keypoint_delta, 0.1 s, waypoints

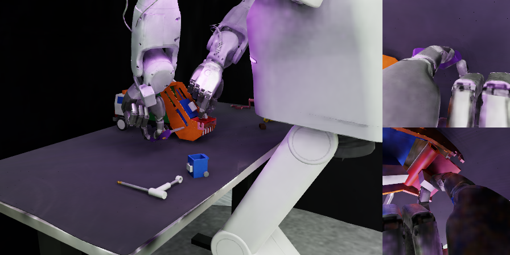R 42 252 1078, -13 98 17, 67 -4 74, 7, tips -35 -87 194, -32 -100 192, -18 -75 99, 1 -78 91, 19 -87 80. L -110 293 971, 23 96 -16, -83 28 48, 12, tips -39 85 193, -39 105 193, -17 75 101, 3 76 93, 21 82 84. Camera 338, 0 26 97, 100 0 0

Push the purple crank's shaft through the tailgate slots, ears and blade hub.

R497501501504500502495501492t500500500i500500500 L500500500510497495490503506
